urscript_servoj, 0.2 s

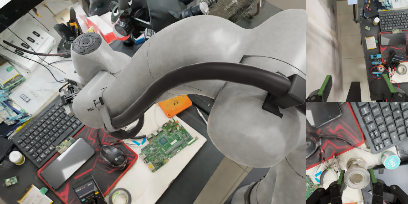R joints 23 17 -12 -129 7 145 -62, 533 -200 79, 0 1 -100, 94 -34 0, 50. L joints -4 -62 -9 -160 -2 126 -7, 347 236 387, 47 3 -88, 0 -100 -3, 91. Camera 136 -3 958, 31 -32 -89, -72 -70 0
servoj([0.3990, 0.2943, -0.2030, -2.2508, 0.1167, 2.5346, -1.0776]) # right
rq_move(116) # right
servoj([-0.0709, -1.0893, -0.1643, -2.7916, -0.0420, 2.1921, -0.1242]) # left
rq_move(0) # left

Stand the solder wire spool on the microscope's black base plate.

servoj([0.4034, 0.2770, -0.2078, -2.2530, 0.1036, 2.5177, -1.0663]) # right
rq_move(228) # right
